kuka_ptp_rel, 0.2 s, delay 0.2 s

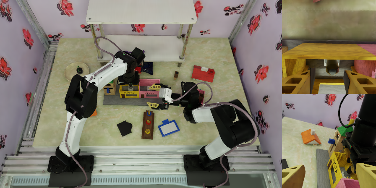R joints 21 90 24 56 -56 -29, 268 -54 163, 21 97 -9, 92 -17 36, 60. L joints -37 126 107 -61 -7 -34, 392 47 82, 21 1 -98, -1 -100 -1, 37. Camera -166 -4 952, 49 -1 -87, -1 -100 0

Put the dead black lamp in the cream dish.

R: GRIP(59.8)
L: PTP_REL {A1 -0.06, A2 -0.18, A3 -0.13, A4 -0.06, A5 -0.02, A6 -0.06}
L: GRIP(35.7)
